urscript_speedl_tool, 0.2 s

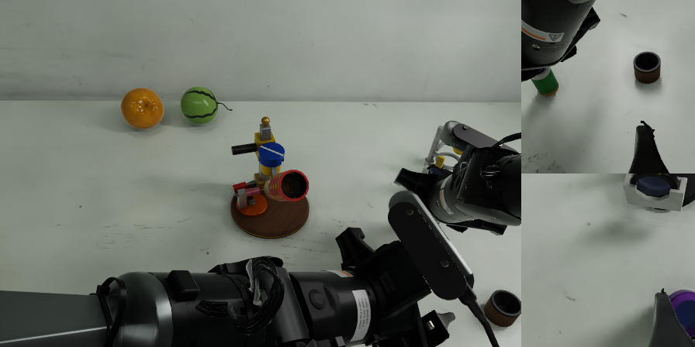R 260 462 442, 14 78 62, 87 21 -45, 23. L 166 375 235, 75 53 40, 35 19 -92, 42. Camera 527, 1 67 74, 100 -1 0

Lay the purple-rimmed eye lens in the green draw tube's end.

speedl(in_tool([0.008, 0.003, 0.004, -0.07, -0.10, -0.05]), a=5) # right
rq_move(255) # right
speedl(in_tool([0.000, 0.000, 0.000, 0.00, 0.00, 0.00]), a=5) # left
rq_move(148) # left
